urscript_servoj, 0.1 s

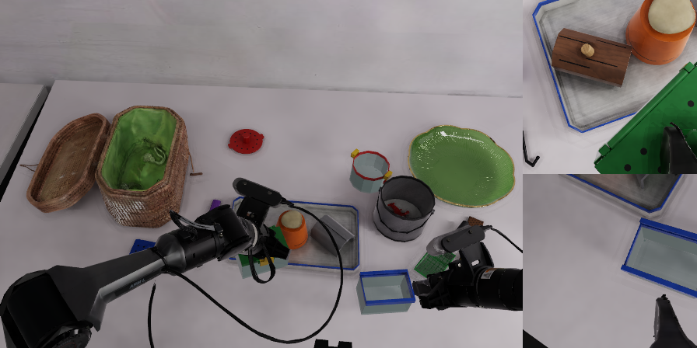R joints 6 46 -38 26 60 -28, 174 -195 187, 40 42 -81, 50 -85 -20, 27. L joints -45 78 -54 19 42 -35, 264 87 151, 47 -20 -86, -39 -92 0, 18. Camera -217 56 957, 62 4 -78, 6 -100 0
servoj([0.0997, 0.8020, -0.6648, 0.4575, 1.0455, -0.4895]) # right
rq_move(185) # right
servoj([-0.7813, 1.3691, -0.9401, 0.3265, 0.7336, -0.6022]) # left
rq_move(209) # left

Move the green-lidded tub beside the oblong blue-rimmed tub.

rq_move(183) # right
servoj([-0.9917, 1.3824, -0.9404, 0.5012, 0.8206, -0.9667]) # left
rq_move(255) # left
